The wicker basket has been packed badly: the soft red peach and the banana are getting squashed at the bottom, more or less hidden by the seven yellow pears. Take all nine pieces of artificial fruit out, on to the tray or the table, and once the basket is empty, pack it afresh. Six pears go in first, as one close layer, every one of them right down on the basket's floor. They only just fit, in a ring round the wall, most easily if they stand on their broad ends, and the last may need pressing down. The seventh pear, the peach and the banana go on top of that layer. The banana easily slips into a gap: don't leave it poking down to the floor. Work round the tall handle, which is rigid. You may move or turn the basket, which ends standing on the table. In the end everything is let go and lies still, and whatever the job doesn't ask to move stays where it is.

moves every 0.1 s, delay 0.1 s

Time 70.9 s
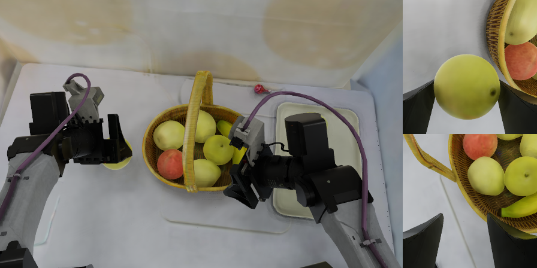C566 R515682305424560526548524584055 L452702327541577549591462484073

L491507495510504501490
L494503498509503501490
L495502502508503501490
L496504500507502501490
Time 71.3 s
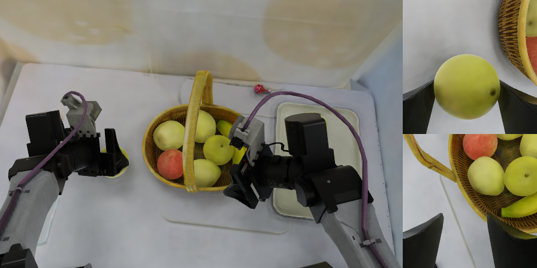C566 R515682305424560526548524584055 L451708325542574553591463480073

L496503501506502501490
L496501500505501501490
L496501502504501501490
L496502502504501501490
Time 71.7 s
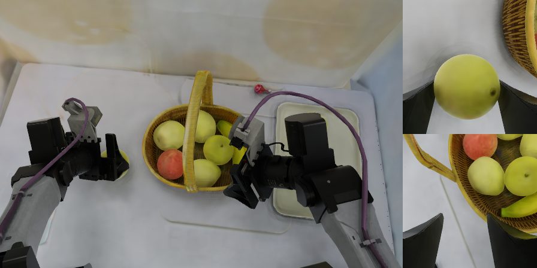C566 R515682305424560526548524584055 L450711324542573554591464478073

L496503502504501501490
L497505501
L497504501
L496502500
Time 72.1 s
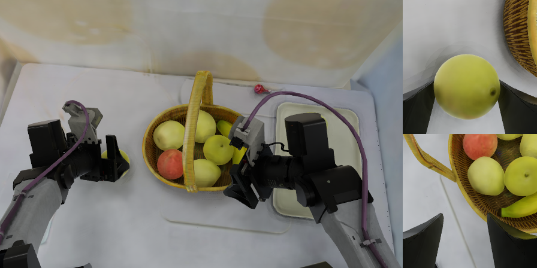C566 R515682305424560526548524584055 L450712325543571556590464476073

L496502499
L496502499
L496502499
L496502499
L496502499
L496501499
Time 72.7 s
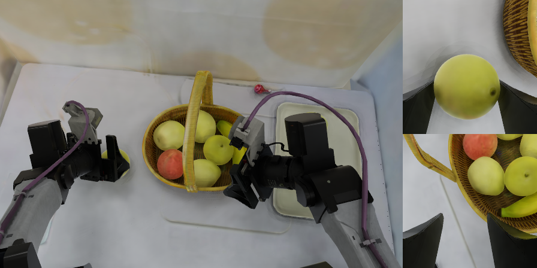C566 R515682305424560526548524584055 L450712325543570556590464476073

L496501499
L496502499
L496501500
L496502499
